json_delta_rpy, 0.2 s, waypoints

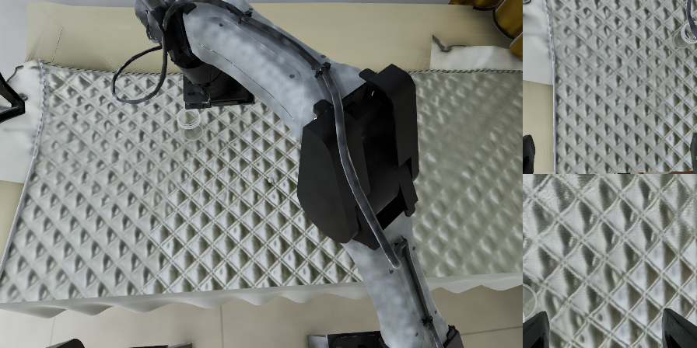R 435 20 100, 33 -18 -93, -7 -98 17, 70. L 276 278 293, 45 -1 -89, -1 -100 1, 98. Camera 57 -6 556, 44 -5 -90, -6 -100 3

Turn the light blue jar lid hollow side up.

{"right": {"position": {"x": 9.8, "y": -33.8, "z": -10.2}, "rotation": {"roll": -3.8, "pitch": -7.8, "yaw": -12.2}}, "left": {"position": {"x": -0.1, "y": -0.1, "z": 0.1}}}
